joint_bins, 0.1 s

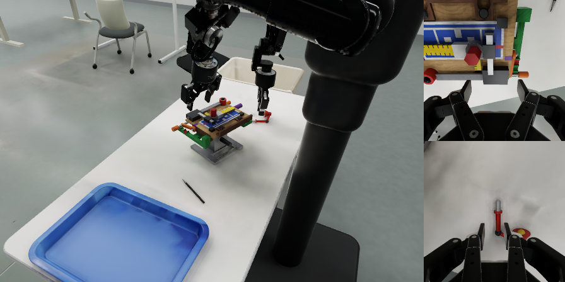R joints 82 -4 -59 79 -32 9 -9, 281 -176 62, 0 4 -100, 50 -87 -3, 32. L joints -102 7 34 -81 18 -20 26, 393 107 196, 24 -10 -97, 29 96 -2, 73. Camera -76 807 677, 41 -69 -60, -86 -52 1

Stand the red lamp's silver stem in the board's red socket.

126 128 129 126 127 128 127 92 128 128 128 128 128 128 128 213
